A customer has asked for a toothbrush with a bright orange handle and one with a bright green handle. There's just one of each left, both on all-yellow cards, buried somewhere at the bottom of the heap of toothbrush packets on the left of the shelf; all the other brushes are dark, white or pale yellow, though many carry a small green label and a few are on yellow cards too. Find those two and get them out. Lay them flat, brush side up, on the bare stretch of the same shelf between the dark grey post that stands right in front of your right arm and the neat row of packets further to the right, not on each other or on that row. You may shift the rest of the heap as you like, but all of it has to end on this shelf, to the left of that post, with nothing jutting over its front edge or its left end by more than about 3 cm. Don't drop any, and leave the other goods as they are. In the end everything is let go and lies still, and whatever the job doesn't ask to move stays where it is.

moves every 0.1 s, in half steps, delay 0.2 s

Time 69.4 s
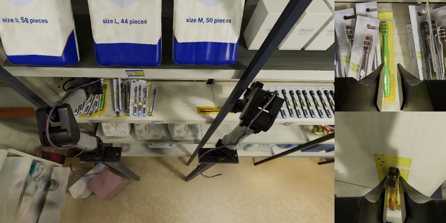C563 R602725368499597524501524403017 L409703390501568574600497501020

L491526523
L492530519
L493532515
L493528513
L493522513
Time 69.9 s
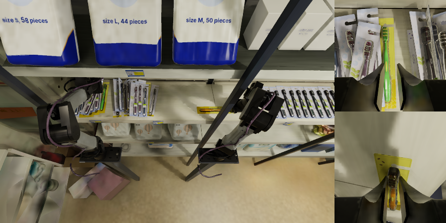C563 R602725368499597524501524403017 L408704393500566575600498501020

L493518513
L493518513
L494520511
L494520511
L494516509
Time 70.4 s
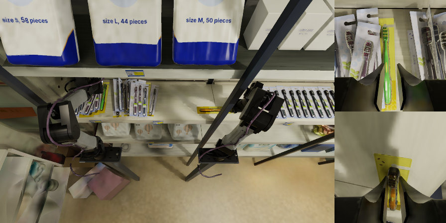C563 R602725368499597524501524403017 L408705393500565576600498501020

L494510507
L494510507
L494512507
L494512507
L494512507
L495512505
L495512505
L495510505
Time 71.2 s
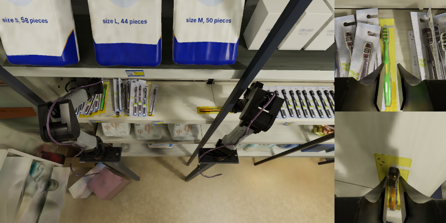C563 R602725368499597524501524403017 L408706394500565576600498501020

L495508505
L495508503
L495508503
L495508503
L495508503
L495508503
L495508503
L496506501
L496504501
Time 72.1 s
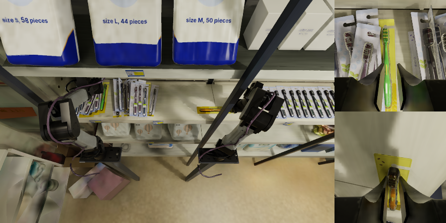C563 R602725368499597524501524403017 L408707394500565576600498501020

L496502501
L496502499
L496502499
L496502499
L496502499
L496502499
L496502499
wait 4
R514472501 L495522515
R529446500 L490542531
R552440513506500501490 L486554536
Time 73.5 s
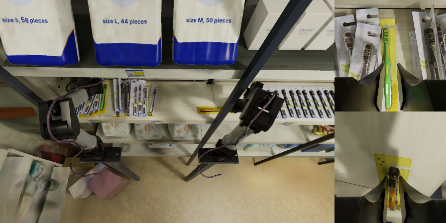C563 R602725368499597524501524403017 L408708394500565576600498502020

R572442525510500500490 L486544538
R558462518510498502490 L491516535508500500500
R552482523509494504490 L494502529510500500500
R551492529513492507490 L497498524510500500500
R566492544517494506490 L498502518508500500500
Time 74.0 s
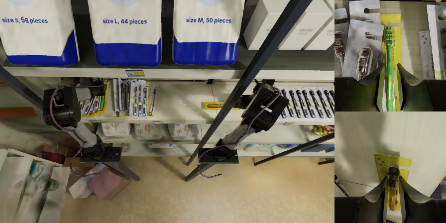C563 R614718371503597525498525403017 L406720398499569573600498503020

R553486539519494506490 L500504510
R554484546524494505490 L501510504
R557482552525494505490 L502518500
R566484556528494504490 L502522498
R555484550526494503490 L503522496
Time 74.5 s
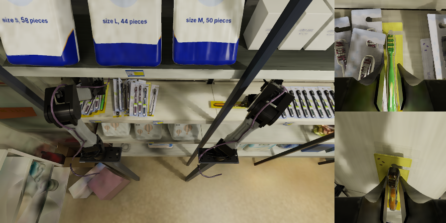C563 R625721375502596526497526404017 L405720401499565576600499503020

R546488542524492503490 L504520493
R541488541522492502490 L504520491495500497500
R539490539520492502490 L504518489493500496500
R532488533520494500490 L504518489493500496500
R527488530518494500490 L504516489493500496500
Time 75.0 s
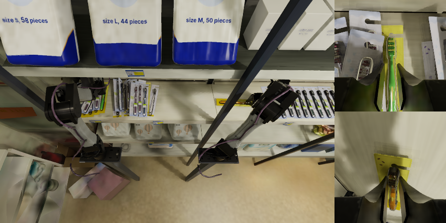C563 R634723380501595530496530405017 L405721402498563577600499503020

R525488530518494500490 L504516489493500496500
R528488532518494500490 L504516489493500496500
R528488530520494500490 L504516489493500496500
R527492528518494500490 L504516489493500496500
R526494524516494499490 L504516489493500496500
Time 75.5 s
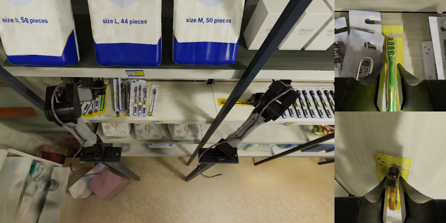C563 R637725381500595531497531405017 L405721402498563577600499503020

R522494523516496499490 L504514489493500496500
R518494520515496499490 L504510491494500499500
R517494518515496499490 L501504494
R517494518515496499490 L501502496
R517494518515496499490 L501502496
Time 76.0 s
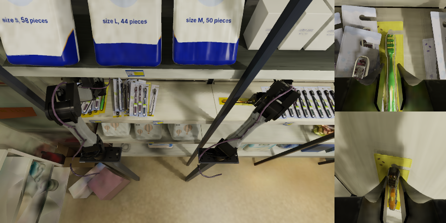C563 R639725383500595532497532405016 L405723401499565576600499502020

R517494518515496499490 L501502496
R517494518515496499490 L501502496
R515494517513496498490
R511496515509496498490 L501502496
R506496511506496499490
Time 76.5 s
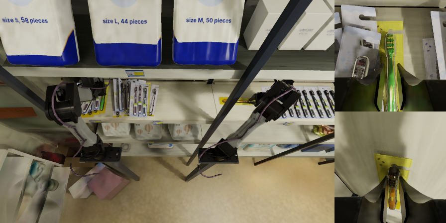C563 R640725383499594535497535406016 L405723401499565576600499502020

R504498509
R503498507
R501498504
R501498504 L500496502
R501498504 L500496502
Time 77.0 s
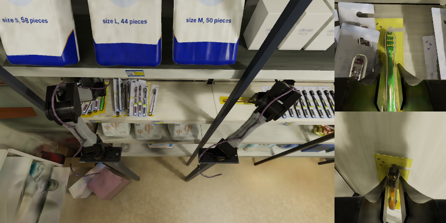C563 R641724384499593537498537407016 L405724400499566575600499502020

R501498504 L500494502
R501498504 L501494504
R501498504 L502496502
R501498504 L501494504
R502498502 L501494504
L501494504
L501494504
L501494504
R502502500 L511494496502500500505
R500504500 L521494488502498500505
R500504500500502500524 L529494477502496498507
R500504500498502500524 L533492470502496498505
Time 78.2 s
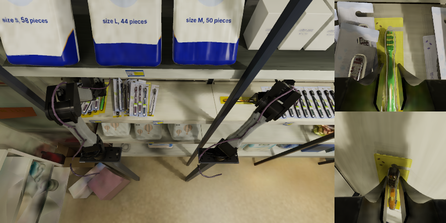C563 R641724385499592538499538408016 L406724400499566575600499502022

R500504498498502500521 L525492456
R496510489494502501500 L516492444
R497484473492502500500 L510492443
R496458458492502500500 L508492451
R497432446492502500500 L505492458
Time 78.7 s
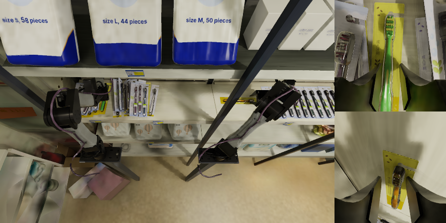C563 R641724387499591541500541409039 L409724391498567574600499504028

R496430448492502498500 L504492472
R485422436491502496500 L504492468
R472424427489500496500 L501492464
R465432413486500497500 L503492458
R465456419484500501500 L500492469
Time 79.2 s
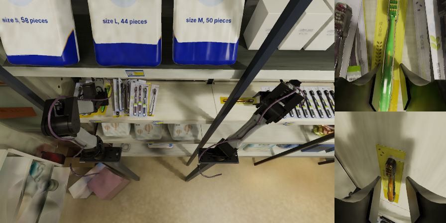C563 R643718381499591540499540409039 L411724383498567575600499504028

R463472423481500502500 L502494482
R460480428481500504500 L500494488
R458480426481500504500 L502496488
R463472431483502503500 L502496488
R468472438485502501500 L502496488
